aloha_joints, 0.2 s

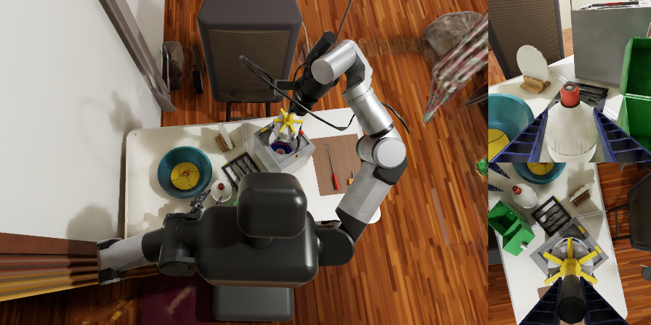R joints -117 -57 68 -64 -118 100 -133, 439 -113 515, 3 34 -94, 100 -6 1, 22. L joints 15 65 -66 -114 65 -52 135, 210 167 167, 86 -49 -17, -50 -86 -4, 55. Camera -45 28 1403, 31 1 -95, 2 -100 -1
[0.255, 1.134, -1.152, -1.993, 1.143, -0.909, 2.359, 0.53, -2.044, -1.000, 1.195, -1.111, -2.064, 1.753, -2.319, 0.22]

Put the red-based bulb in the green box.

[0.257, 1.116, -1.146, -1.983, 1.155, -0.898, 2.388, 0.53, -2.064, -1.007, 1.235, -1.110, -2.092, 1.736, -2.328, 0.00]
